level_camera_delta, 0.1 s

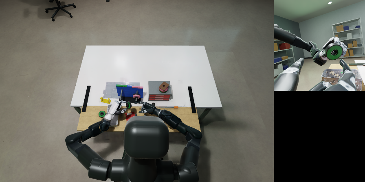R -5 1066 526, -90 -30 -31, -37 16 92, 76, tips 8 75 177, 7 168 187, -5 90 119, -23 94 124, -42 95 121. L -88 1053 538, 97 17 20, -3 -70 71, 29, tips -14 109 165, -14 164 173, 1 110 113, 22 112 112, 38 116 113. Camera 1257, -1 85 53, 100 1 0

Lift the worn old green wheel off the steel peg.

R500500500500500500496i500500500l500500500 L510498489487502484471t500500500i500501500l500500500
